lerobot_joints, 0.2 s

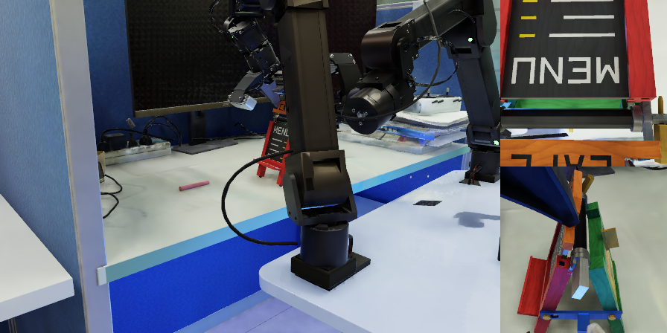R joints 86 128 107 -88 70 110, 184 70 156, 92 -19 -35, -19 -98 1, 26. L joints -27 108 101 -74 30 -107, 306 49 172, -13 -52 -85, 97 -23 -1, 59. Camera -294 702 267, 71 -65 -26, -68 -74 0
{"right_j1.pos": 86.0, "right_j2.pos": 128.3, "right_j3.pos": 106.8, "right_j4.pos": -88.4, "right_j5.pos": 69.6, "right_j6.pos": 110.1, "right_grip.pos": 30, "left_j1.pos": -27.5, "left_j2.pos": 107.8, "left_j3.pos": 100.6, "left_j4.pos": -73.7, "left_j5.pos": 30.1, "left_j6.pos": -106.8, "left_grip.pos": 68}

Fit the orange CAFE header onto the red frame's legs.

{"right_j1.pos": 86.0, "right_j2.pos": 128.3, "right_j3.pos": 106.8, "right_j4.pos": -88.4, "right_j5.pos": 69.6, "right_j6.pos": 110.1, "right_grip.pos": 30, "left_j1.pos": -27.3, "left_j2.pos": 108.1, "left_j3.pos": 99.5, "left_j4.pos": -72.8, "left_j5.pos": 29.5, "left_j6.pos": -107.3, "left_grip.pos": 21}
